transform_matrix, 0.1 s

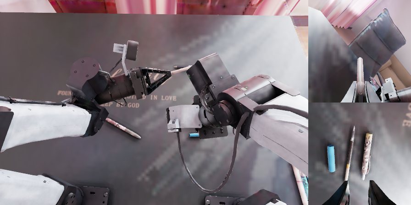R 228 -114 88, 24 5 -97, 96 16 24, 22. L 312 -9 179, 37 -93 -1, -61 -25 75, 9. Camera 59 -11 557, 41 6 -91, 7 -100 -3
right matrix: -0.172 0.956 0.236 0.228 0.985 0.164 0.054 -0.114 0.012 0.242 -0.970 0.088; gripper: 0.022
left matrix: 0.701 -0.612 0.368 0.312 0.270 -0.249 -0.930 -0.009 0.660 0.751 -0.009 0.179; gripper: 0.009

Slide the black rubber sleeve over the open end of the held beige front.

right matrix: -0.109 0.993 0.047 0.205 0.994 0.109 0.010 -0.124 0.005 0.047 -0.999 0.072; gripper: 0.024
left matrix: 0.701 -0.611 0.368 0.312 0.270 -0.250 -0.930 -0.009 0.660 0.751 -0.010 0.179; gripper: 0.000
